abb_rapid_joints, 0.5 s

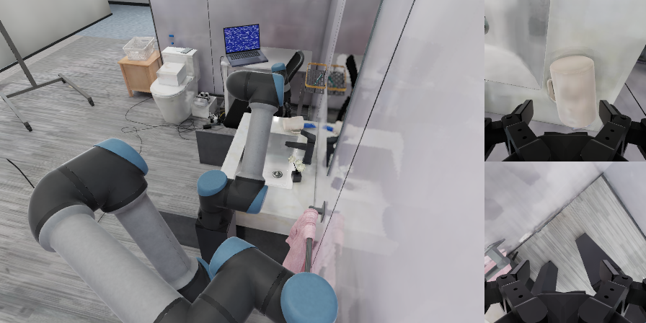R joints -203 -117 116 -89 -91 17, 324 -245 878, -1 0 -100, -64 -77 1, 85. L joints -271 -137 -68 -66 71 -102, 230 1013 644, 32 0 -95, -18 98 -6, 81. Camera 269 -397 1557, -16 70 -69, 97 23 0
T_ROB_R: MoveAbsJ [-202.9,-117.3,116.4,-88.7,-90.5,16.7], vmax, fine, tool0;
T_ROB_R: g_MoveTo 85.0;
T_ROB_L: MoveAbsJ [-271.3,-136.5,-67.5,-65.7,71.2,-102.4], vmax, fine, tool0;
T_ROB_L: g_MoveTo 80.9;

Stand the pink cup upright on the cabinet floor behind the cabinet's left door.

T_ROB_L: MoveAbsJ [-277.6,-141.6,-56.0,-74.4,87.8,-112.5], vmax, fine, tool0;
T_ROB_L: g_MoveTo 84.1;
